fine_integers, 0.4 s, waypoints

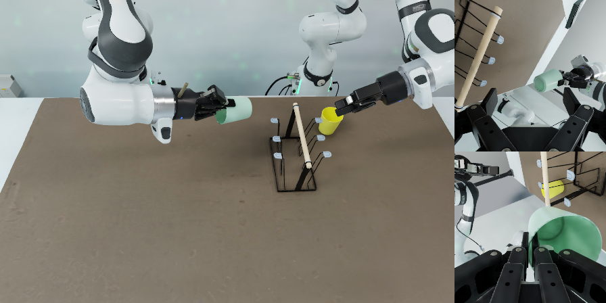R 498 -3 325, -36 86 -37, -16 -45 -88, 6. L 513 274 315, 8 -88 -46, 48 -37 80, 88. Camera 1057 -29 880, -59 2 -81, 2 100 1
49775,-318,32521,-19760,-719,4770,585,51317,27384,31491,19781,5597,-2264,8777

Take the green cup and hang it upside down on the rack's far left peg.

53356,8114,33439,-17288,-904,5286,43,48661,22117,30701,14829,7481,-2223,8777
